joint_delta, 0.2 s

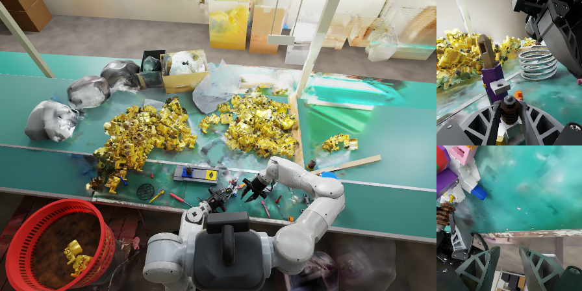R joints -12 -41 -23 -82 -165 43 -51, 324 -123 87, -34 59 -74, -59 -74 -32, 26. L joints 102 -93 -84 -85 20 -19 -44, 387 -50 58, 57 -81 -16, -82 -54 -19, 18. Camera -119 31 1310, 54 -2 -84, -5 -100 -1

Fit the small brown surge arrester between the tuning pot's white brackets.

R500500500500500500500499 L498500501505501498500482
